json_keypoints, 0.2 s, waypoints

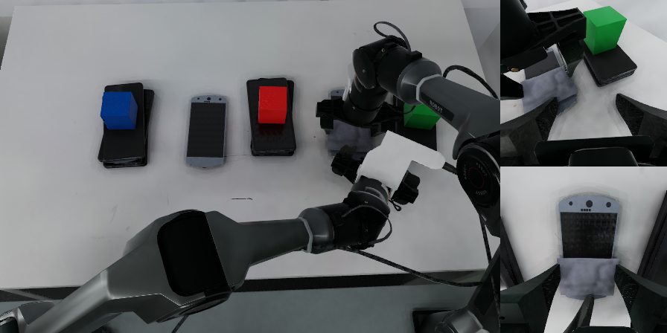R 365 -190 20, 6 -2 -100, -9 -100 2, 81. L 292 -228 23, 66 -35 -67, -48 -88 -1, 93. Camera -13 11 728, 40 -2 -92, -2 -100 1
{"right": {"points": [358.3, -187.6, 140.2, 369.9, -139.8, 19.6, 360.3, -240.5, 21.2]}, "left": {"points": [212.7, -185.6, 103.4, 264.5, -277.5, 23.0, 318.6, -178.3, 23.9]}}

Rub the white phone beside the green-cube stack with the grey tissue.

{"right": {"points": [384.1, -191.4, 142.3, 396.8, -144.4, 22.3, 387.0, -241.2, 22.8]}, "left": {"points": [210.1, -183.0, 84.0, 259.6, -272.7, -0.5, 312.9, -172.2, 0.7]}}
